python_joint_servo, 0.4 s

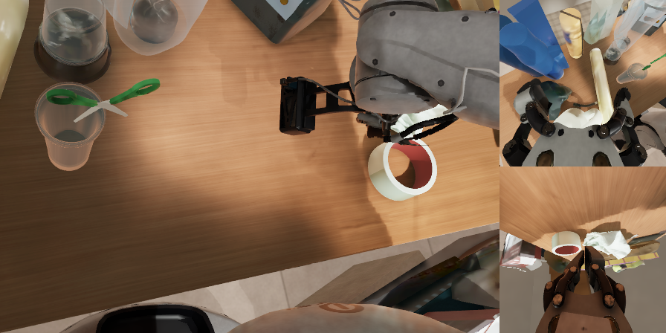R joints -116 91 119 -106 26 -20 60, 388 -194 98, 14 -44 -89, 98 -6 18, 0. L joints 112 -30 -161 -118 -8 -17 -80, 355 438 274, 75 -32 -59, -39 -92 0, 120. Camera 128 212 690, 27 -33 -90, -8 -94 32
right.servo_j([-2.019, 1.590, 2.071, -1.858, 0.456, -0.348, 1.043])
right.gripper.move(0.000)
left.servo_j([1.961, -0.526, -2.812, -2.064, -0.140, -0.294, -1.405])
left.gripper.move(0.120)

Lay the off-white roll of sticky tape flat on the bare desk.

right.servo_j([-2.002, 1.344, 2.072, -1.945, 0.064, -0.714, 0.840])
right.gripper.move(0.025)
